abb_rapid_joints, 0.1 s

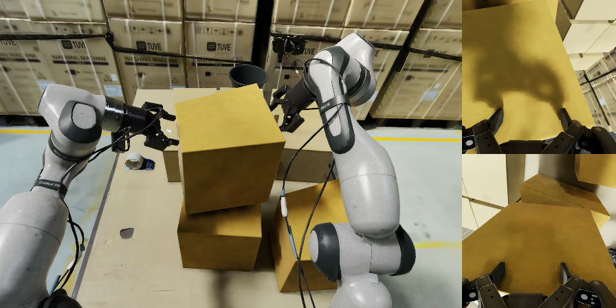R joints 1 12 -6 -59 35 77 81, 594 -200 636, 10 53 -84, -96 -17 -22, 89. L joints 0 -15 -2 -104 -58 106 -86, 537 101 644, 27 -81 -52, 96 17 23, 89. Camera -127 3 1235, 69 -7 -72, -5 -100 5
T_ROB_R: MoveAbsJ [1.5,11.7,-6.4,-58.7,34.9,76.9,81.3], vmax, fine, tool0;
T_ROB_R: g_MoveTo 88.7;
T_ROB_L: MoveAbsJ [0.1,-15.2,-1.6,-104.4,-57.8,106.2,-86.0], vmax, fine, tool0;
T_ROB_L: g_MoveTo 89.2;

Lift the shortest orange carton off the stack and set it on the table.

T_ROB_R: MoveAbsJ [2.3,12.5,-5.3,-57.1,37.7,76.5,83.3], vmax, fine, tool0;
T_ROB_L: MoveAbsJ [-1.2,-13.6,-3.2,-101.8,-58.7,106.7,-87.3], vmax, fine, tool0;
T_ROB_L: g_MoveTo 89.1;
